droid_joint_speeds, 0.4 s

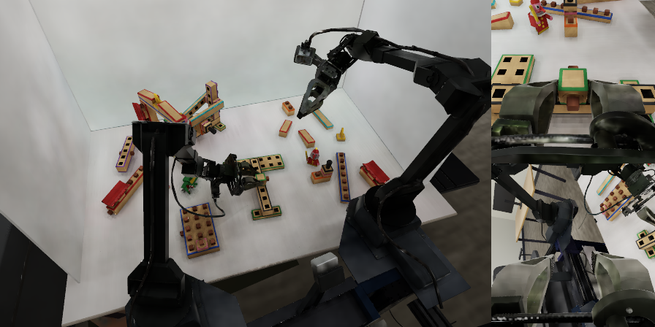R joints -8 -5 22 53 106 -50, 245 -152 368, -34 81 -48, 46 -30 -83, 43. L joints -27 40 23 -90 58 -31, 297 -62 72, -17 -86 -48, -98 20 0, 31. Camera -220 190 828, 60 -24 -76, -38 -92 -1

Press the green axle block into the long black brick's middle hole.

[0.00, 0.00, 0.00, 0.00, 0.00, 0.00, 0.37, 0.00, 0.00, 0.00, 0.00, -0.01, 0.01, 0.36]
